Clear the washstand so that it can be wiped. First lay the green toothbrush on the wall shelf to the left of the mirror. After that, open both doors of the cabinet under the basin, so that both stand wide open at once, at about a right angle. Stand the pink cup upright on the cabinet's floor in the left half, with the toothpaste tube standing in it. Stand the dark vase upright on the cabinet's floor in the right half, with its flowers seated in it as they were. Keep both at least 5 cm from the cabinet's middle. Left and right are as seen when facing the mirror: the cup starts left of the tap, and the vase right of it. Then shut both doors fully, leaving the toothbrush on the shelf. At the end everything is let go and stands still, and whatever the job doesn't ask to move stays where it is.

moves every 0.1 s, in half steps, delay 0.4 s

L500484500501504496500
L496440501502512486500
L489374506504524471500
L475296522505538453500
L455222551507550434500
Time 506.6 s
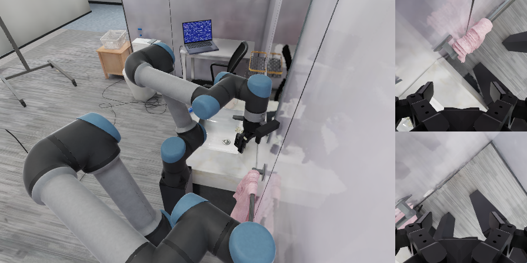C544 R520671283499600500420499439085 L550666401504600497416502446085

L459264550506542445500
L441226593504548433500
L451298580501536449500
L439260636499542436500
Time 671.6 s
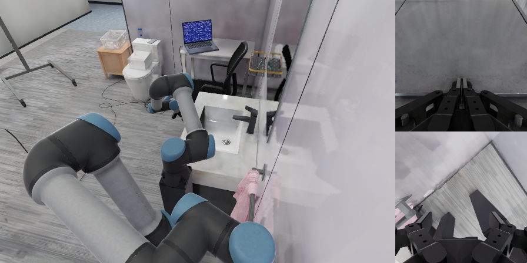C544 R520671283499600500420499439085 L489807596566574484523500597001

L504494497
L504494497
L502494498
L502494498
L502494498
L504494497
L504494497
L502494498
L492490499
L480486503
L470482504
L471482506
L467476509502500500521
L467472509502500500521
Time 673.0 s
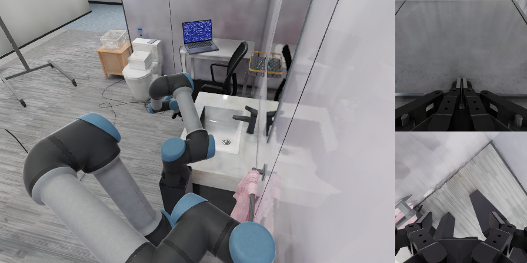C544 R520671283499600500420499439085 L489807596566573484523500597001

L463466511502500500521
L469470511502500500520
L471466510500500500538
L473462510500500500531
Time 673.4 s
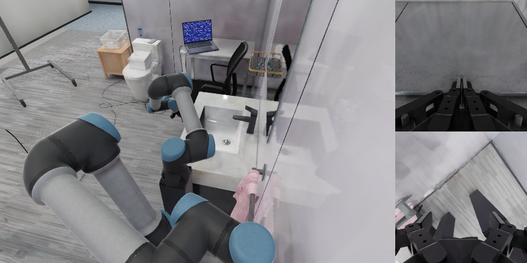C544 R520671283499600500420499439085 L486805596566573484523501597001

L471456508500500500531
L477462507502500500530
L475460508502500502540
L475458508502500502534
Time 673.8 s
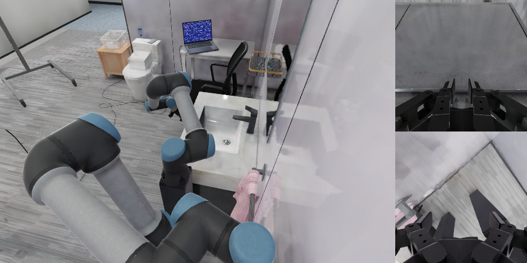C544 R520671283499600500420499439085 L482802597567573484523501597022

L475456508500500502532
L479462505500500500532
L484472504500500500518
L488480504
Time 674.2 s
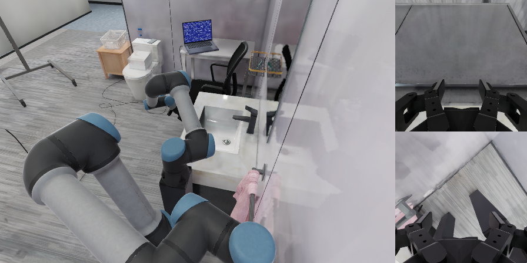C544 R520671283499600500420499439085 L479798598567573484523500597060

L492486503
L492488503
L494490503
L494490503
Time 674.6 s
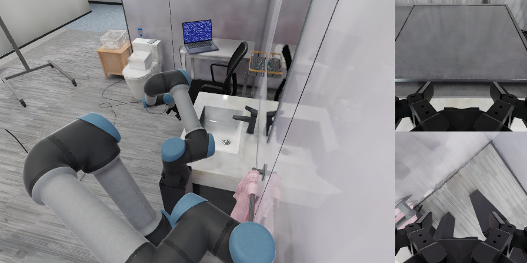C544 R520671283499600500420499439085 L478795598567573484523501597085

L494492503
L496492503
L496492503
L496492503
L496492503
L496492503
L496494503
L498496500
hold
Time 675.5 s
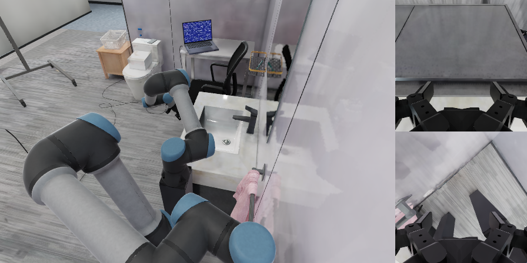C544 R520671283499600500420499439085 L478794598567573484523500597085

hold
hold
hold
hold
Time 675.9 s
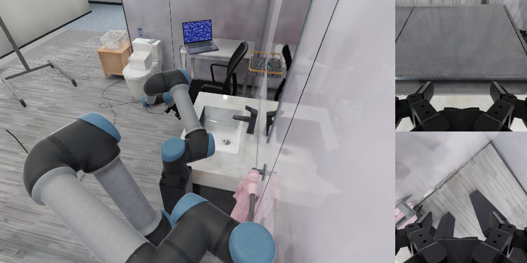C544 R520671283499600500420499439085 L477793599567573485523500597085

hold
hold
hold
hold
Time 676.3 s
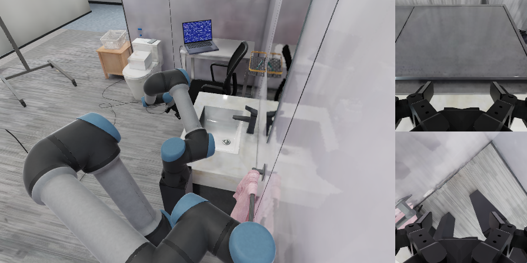C544 R520671283499600500420499439085 L477793599567573485523500597085

hold
hold
hold
hold
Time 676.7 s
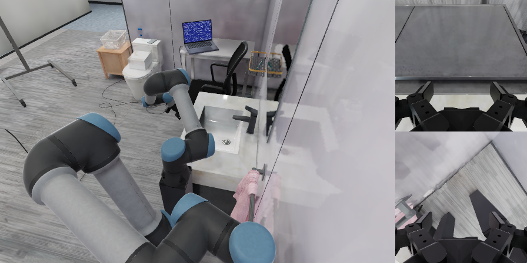C544 R520671283499600500420499439085 L477793599567573485523500597085

hold
hold
hold
hold
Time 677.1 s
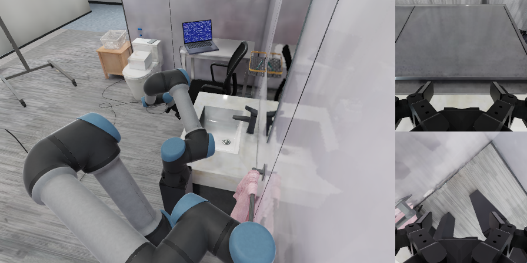C544 R520671283499600500420499439085 L477793599567573485523500597085

done
